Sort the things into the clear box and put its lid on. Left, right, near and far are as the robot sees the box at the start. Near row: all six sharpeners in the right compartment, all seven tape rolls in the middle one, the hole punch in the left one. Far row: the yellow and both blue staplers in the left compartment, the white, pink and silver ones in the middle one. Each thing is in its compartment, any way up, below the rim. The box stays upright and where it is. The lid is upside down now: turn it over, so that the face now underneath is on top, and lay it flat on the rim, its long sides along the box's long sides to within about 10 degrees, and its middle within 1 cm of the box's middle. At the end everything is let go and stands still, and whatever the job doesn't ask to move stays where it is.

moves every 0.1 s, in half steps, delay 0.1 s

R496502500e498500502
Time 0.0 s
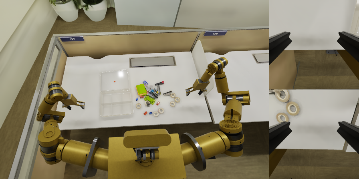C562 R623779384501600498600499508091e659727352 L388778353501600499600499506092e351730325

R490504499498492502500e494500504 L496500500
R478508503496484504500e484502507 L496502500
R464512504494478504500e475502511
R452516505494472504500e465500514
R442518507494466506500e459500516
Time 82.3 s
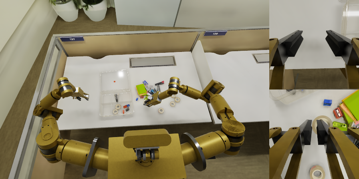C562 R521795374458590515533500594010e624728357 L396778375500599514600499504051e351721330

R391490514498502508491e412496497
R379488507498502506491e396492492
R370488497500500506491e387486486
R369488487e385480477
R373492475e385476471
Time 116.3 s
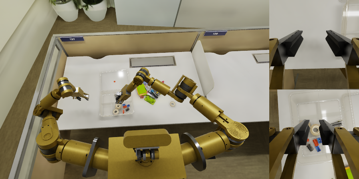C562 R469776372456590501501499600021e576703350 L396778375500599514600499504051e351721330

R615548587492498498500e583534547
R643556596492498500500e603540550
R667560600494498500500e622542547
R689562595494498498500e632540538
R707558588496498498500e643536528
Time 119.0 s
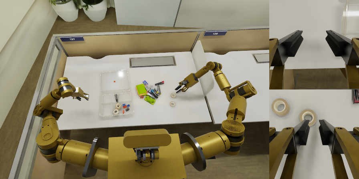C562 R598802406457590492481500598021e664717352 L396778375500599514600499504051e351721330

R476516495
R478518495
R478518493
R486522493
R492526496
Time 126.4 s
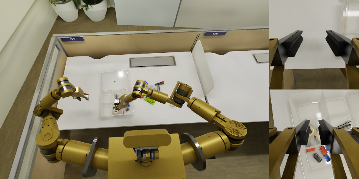C562 R459786363452587513512492599018e572714344 L396778375500599514600499504051e351721330

R498436504502500502505
R500462504
R498488502
hold
hold
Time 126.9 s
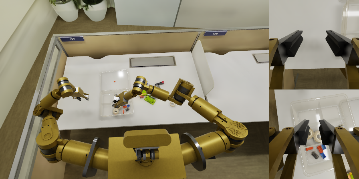C562 R459775364451586514512491599021e572709346 L396778375500599514600499504051e351721330

R506502504498500498500e502500502
R523512517498498496500e515504511
R546526533498494496500e535514524
R575540548496492494500e556524535
R601550562494492492500e572528540
R620556569494490492500e588530543
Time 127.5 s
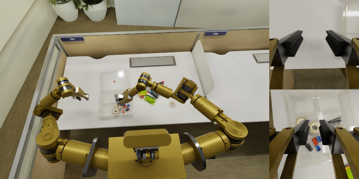C562 R470781371454588509505493600021e580712351 L396778375500599514600499504051e351721330

R640560570494488492500e604534542
R660562567494486492500e618534537
R677560560492486494500e630532531
R689556553492486494500e641526522
R698550543494484496500e646520510
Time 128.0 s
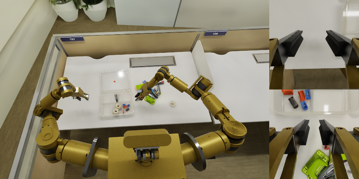C562 R510796385460591496488499599021e608719360 L396778375500599514600499504051e351721330

R701540529496482498500e650514498
R701532515496482498500e649506486
R696520505496484500500e642496476
R685510494498484502500e634488468
R675502488500484500500e624482461
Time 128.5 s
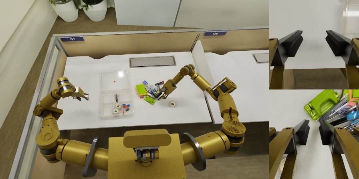C562 R564803388461591484466502594021e648721357 L396778375500599514600499504051e351721330

R657496481500486500500e608476460
R637490478500488502500e597474457
R619488479502488502500e580474460
R591486479502490502500e562476465
R567490484500494500500e544480474
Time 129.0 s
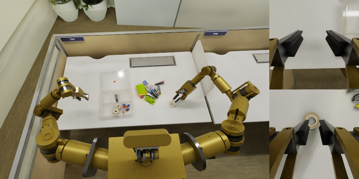C562 R594801382462590480453500588021e670716348 L396778375500599514600499504051e351721330

R541494490e525488485
R516498497e510496493
R504500500
hold
hold
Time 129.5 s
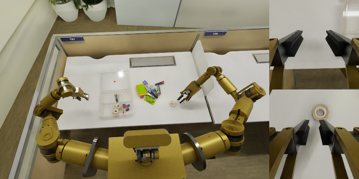C562 R601800380462590479452500588021e675714345 L396778375500599514600499504051e351721330

hold
R490506495
R480512491
R479514487
R486508491
R486508491
R481512489
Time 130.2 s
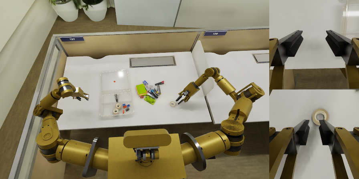C562 R597801378462590479452500587021e674715345 L396778375500599514600499504051e351721330

R477514487
R486508491
R486510491
R480514491
R479518487502498500500
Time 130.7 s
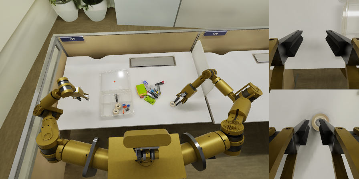C562 R592805376462590479452500588021e673717345 L396778375500599514600499504051e351721330

R488512491
R496516494
R496524498
R496528496
R498516496
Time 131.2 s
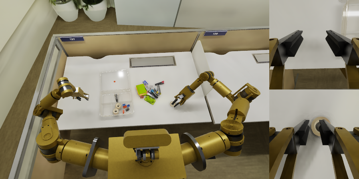C562 R590810375462590480451499587021e672719345 L396778375500599514600499504051e351721330

R500504498
R500502500
R498502500500500500478
R500500500498500500478
R500500500498500500489
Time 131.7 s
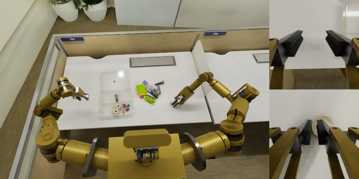C562 R590810374462590479451500587009e672720345 L396778375500599514600499504051e351721330

R498500500500500500492
R500500500502500500492
R500500500500500500492
R500466500
R498430502
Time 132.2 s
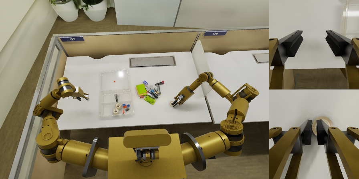C562 R590809373463590477451501587009e672718346 L396778375500599514600499504051e351721330

R500418504
R502420504
R500418506
R500416506
R500418506
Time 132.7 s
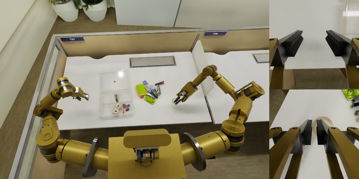C562 R590787373462590478451501587009e673711348 L396778375500599514600499504051e351721330

R500418506
R498452506
R498486506
hold
hold
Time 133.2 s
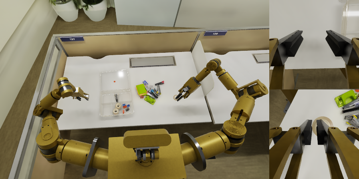C562 R590777375462590479451500587009e671707350 L396778375500599514600499504051e351721330

R494502504e498502500
R475506515502504502492e485506509
R448512527502510502492e467514518
R422520538500512502492e444520531
R393522542498512504492e424524538
R373524543498516504492e406528541
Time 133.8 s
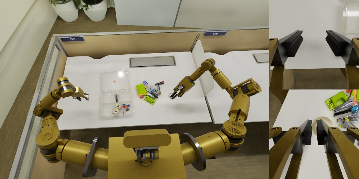C562 R575781383459589482460500592009e660711355 L396778375500599514600499504051e351721330

R354526540500518504492e392528538
R336528531498518502492e376526533
R327526518496516502492e362520526
R316522504498516504492e357516516
R312522487498516502492e356512504
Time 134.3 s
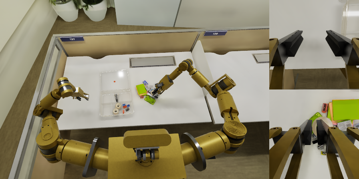C562 R538788392455589489477500597009e633716362 L396778375500599514600499504051e351721330

R313520471498514500492e350504492
R318514454500512500492e353498480
R329508442500510502492e364494468
R342504431500508502492e372490461
R358502424502506500492e382486453
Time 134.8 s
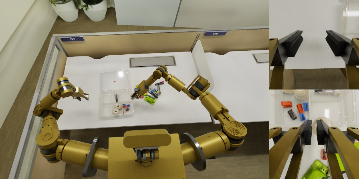C562 R489793383454589496494501600009e595716357 L396778375500599514600499504051e351721330

R378500425502504500492e399482452
R398496430502504500492e415482453
R421496441502502500492e434486458
R441494451502500500492e454488469
R466494470e475492483
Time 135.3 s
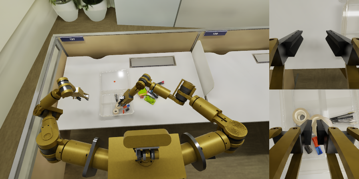C562 R466794368455589500499499600009e574713347 L396778375500599514600499504051e351721330

R485496487e492498494
R496498496
hold
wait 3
R498512502500502502492
R498524504
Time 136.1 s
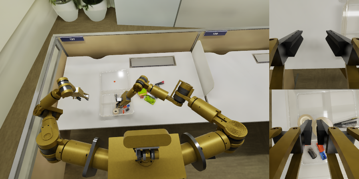C562 R463793366454589501499498600009e571712345 L396778375500599514600499504051e351721330

R500522502
R500522502
R500524504
R500522502
R500512500500500500514
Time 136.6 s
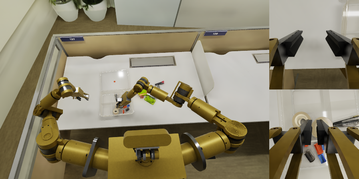C562 R464800368454589501499498600009e571714344 L396778375500599514600499504051e351721330

R500504498502500500510
R500500500502500500508
hold
hold
hold
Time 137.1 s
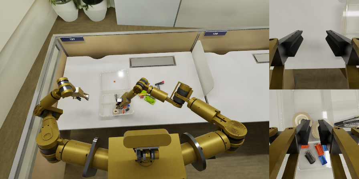C562 R463800367454589502499498600017e571714344 L396778375500599514600499504051e351721330

R500478500
R500456500
R500448504500500500519
R500446502500500500519
R498468504502500500512
R498490504
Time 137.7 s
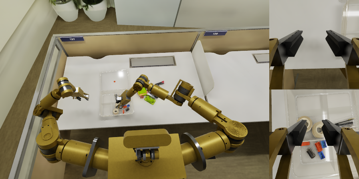C562 R463789368454589502499497600035e572711345 L396778375500599514600499504051e351721330

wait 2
R504502502498502500500e504502502
R515504513496508498500e510504507
R531508526494516496500e515504511
R546512539492524496500e525504517
R561514550492532494500e531506522
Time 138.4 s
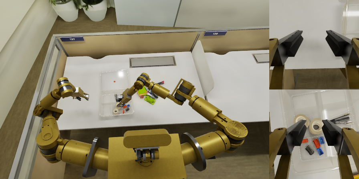C562 R469790373456590503511502599035e575711348 L396778375500599514600499504051e351721330

R575518558491536489500e535504524
R585518563489540489500e537504524
R596516568489548489500e545506527
R606518570489552489500e550506529
R614518571491554489500e555504527
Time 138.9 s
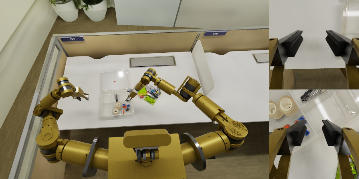C562 R492795388468594509552510585035e585712354 L396778375500599514600499504051e351721330

R620516569491556489500e557504527
R626514567493556488500e557504523
R629512563495556488500e557502521
R625508555495556490500e559502519
R623504551496554492500e559500517
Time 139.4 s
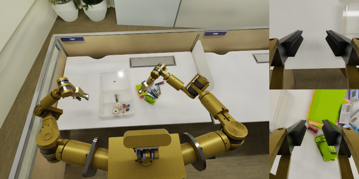C562 R522799403483598514587508549035e598713360 L396778375500599514600499504051e351721330

R616504543498552492500e557500515
R610502536498548492500e549500511
R598500530500542494500e546500509
R585500525500536494500e540498506
R569498520500530494500e530498506
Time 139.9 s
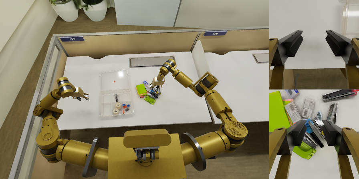C562 R552799413497599517600502502035e611713363 L396778375500599514600499504051e351721330

R549498513502522496500e524500503
R528498506502512498500e516500501
R514500503e508500500
hold
hold
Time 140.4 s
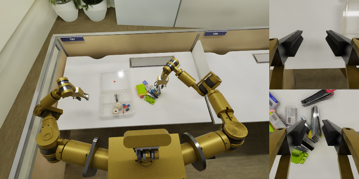C562 R559799415501598518600500490035e615713364 L396778375500599514600499504051e351720330

hold
hold
L500470500500500500527
L500440500500500500527
L504456506502500500517
L504486506
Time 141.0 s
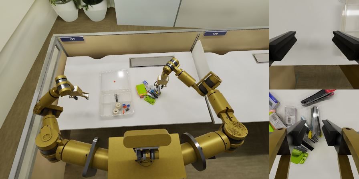C562 R559799415501598518600500490035e615713364 L396771375499599514600500505078e352718333

hold
hold
L512506505e506502504
L545518519500504498500e525508515
L588532533500508494500e552514531
L630546541498512494500e580520543
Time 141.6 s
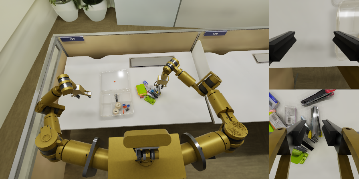C562 R559799415501598518600500490035e615713364 L405774380502599514600498503078e360719337

L666558543500516494500e607522548
L696564541504520494500e628524545
L719568530508524496500e646524536
L733564519512528499500e661520525
L742558504516532499500e668516509
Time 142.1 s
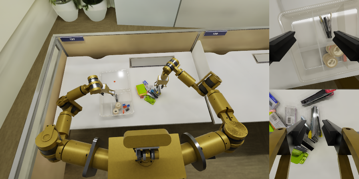C562 R559799415501598518600500490035e615713364 L451789391509598519599494487078e388723345

L743544492520532497500e665510491
L736528475524534497500e658504477
L720512464526534497500e644500466
L697498457524532495500e625496459
L667490455520528495500e600494460
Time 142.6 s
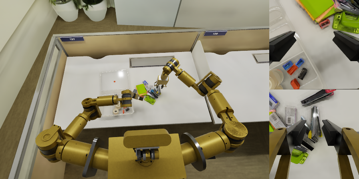C562 R559799415501598518600500490035e615713364 L510797388519591536591497459078e426725342

L622486461516522495500e574494466
L572488472510512497500e541496478
L527498487e519498491
L506500496
hold
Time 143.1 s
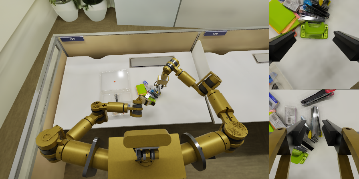C562 R559799415501598518600500490035e615713364 L532795382527587542585500447078e441724336

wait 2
L506508506
L509518515500502500500
L509520517
L504512508e502486508
L506512508500502500500e501482510
